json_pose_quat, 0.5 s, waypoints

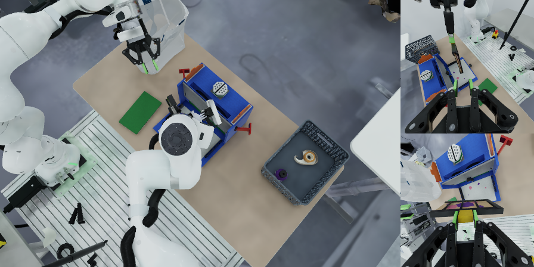R 440 -16 323, 34 29 -89, -24 -89 -38, 35. L 498 204 343, -28 -70 -65, -87 47 -12, 30. Camera 255 -259 1183, 21 20 -96, 68 -73 0
{"right": {"position": [0.440, -0.016, 0.323], "rotation": [0.176, -0.961, 0.152, -0.149], "gripper": 0.035}, "left": {"position": [0.498, 0.204, 0.343], "rotation": [0.324, 0.445, -0.794, 0.260], "gripper": 0.030}}

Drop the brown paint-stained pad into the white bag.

{"right": {"position": [0.421, -0.027, 0.310], "rotation": [0.207, -0.948, 0.181, -0.161], "gripper": 0.000}, "left": {"position": [0.494, 0.202, 0.348], "rotation": [0.382, 0.477, -0.742, 0.277], "gripper": 0.029}}
